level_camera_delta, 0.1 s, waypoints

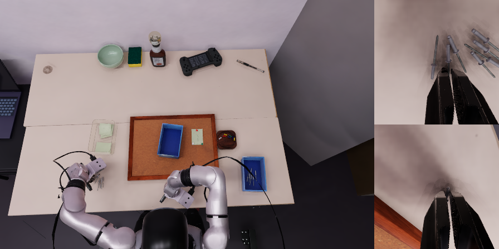R -51 1117 109, -1 100 -2, -54 -2 -84, 4. L -400 1117 167, 0 100 -1, 66 -1 -75, 3. Camera 1130, 1 94 35, 100 -1 0

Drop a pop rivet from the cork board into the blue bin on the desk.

R504452507503502498496 L500452500500500501497
